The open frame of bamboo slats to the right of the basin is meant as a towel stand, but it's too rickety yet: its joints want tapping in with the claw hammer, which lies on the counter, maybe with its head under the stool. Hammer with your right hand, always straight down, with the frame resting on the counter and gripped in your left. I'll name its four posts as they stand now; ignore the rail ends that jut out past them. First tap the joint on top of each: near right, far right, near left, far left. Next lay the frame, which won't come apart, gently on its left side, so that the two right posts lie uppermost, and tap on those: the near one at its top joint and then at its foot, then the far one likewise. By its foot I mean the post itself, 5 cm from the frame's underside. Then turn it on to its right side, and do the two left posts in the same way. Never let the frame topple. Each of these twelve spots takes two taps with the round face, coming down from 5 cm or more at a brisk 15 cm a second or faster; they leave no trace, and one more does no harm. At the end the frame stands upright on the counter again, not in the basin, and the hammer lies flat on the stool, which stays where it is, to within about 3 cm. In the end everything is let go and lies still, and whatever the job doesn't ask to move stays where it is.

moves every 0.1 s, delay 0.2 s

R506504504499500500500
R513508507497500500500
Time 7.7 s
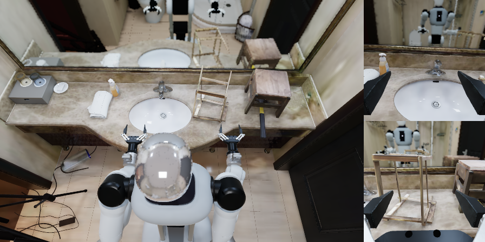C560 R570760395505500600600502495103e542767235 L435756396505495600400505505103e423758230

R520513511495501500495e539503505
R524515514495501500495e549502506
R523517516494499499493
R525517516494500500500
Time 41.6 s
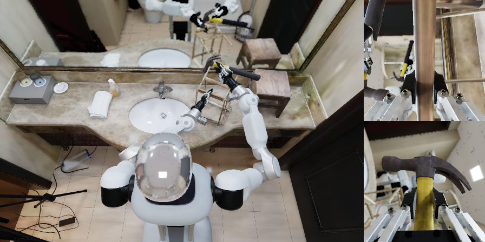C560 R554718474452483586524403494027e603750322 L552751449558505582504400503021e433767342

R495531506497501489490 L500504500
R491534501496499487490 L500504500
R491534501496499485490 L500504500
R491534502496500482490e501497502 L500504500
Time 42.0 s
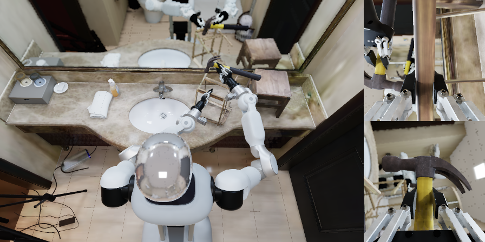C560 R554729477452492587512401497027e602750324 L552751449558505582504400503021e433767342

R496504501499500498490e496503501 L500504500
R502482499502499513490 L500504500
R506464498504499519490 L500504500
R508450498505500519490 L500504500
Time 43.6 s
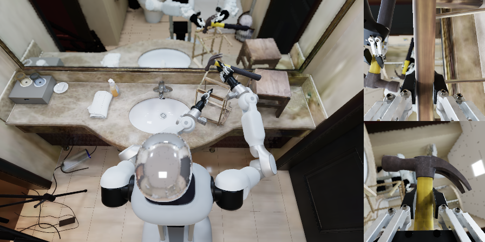C560 R556718477454483587524403494027e600752325 L552751449558505582504400503021e433767342

R497501499 L500504500
R497499500 L500504500
R497499500 L500504500
R497499499 L500504500
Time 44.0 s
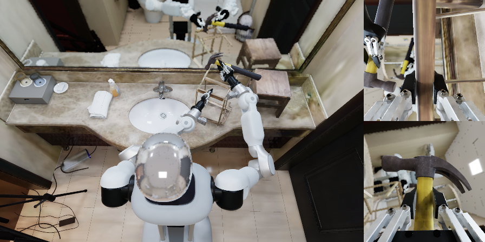C560 R555719477454483587524403494027e599753325 L552751449558505582504400503021e433767342

R498499499 L500504500
L500504500
L500504500
L500504500
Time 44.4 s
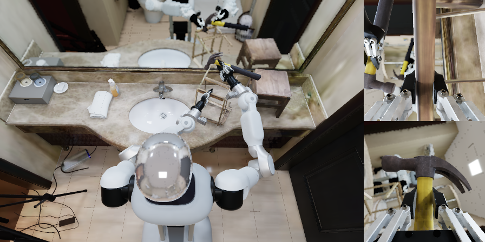C560 R555719477454483587524403494027e599753324 L552751449558505582504400503021e433767342

R505501494 L500504500
R511502487500502499490 L500504500
R519502479500504498490 L500504500
R523502474499504498490 L500504500
R524503472499504499490 L500504500
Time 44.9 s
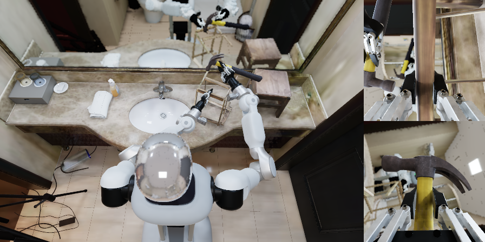C560 R558720472456483588524403494027e601753320 L552751449558505582504400503021e433767342

R524504472500504498490 L500504500
R523505471500504498490 L500504500
R524504471499504499490 L500504500e497497504
R524504472499504499490 L500504500e496496504
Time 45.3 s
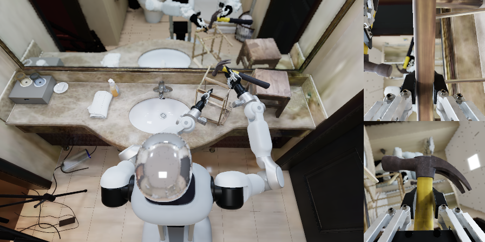C560 R568721461460485590522403493027e607752307 L552751449558505582504400503021e432767343

R524504472500504498490 L500504499
R524504472500504498490 L500504499
R524504472499504498490 L500504500
R524504472499504498490 L497492501498500498490
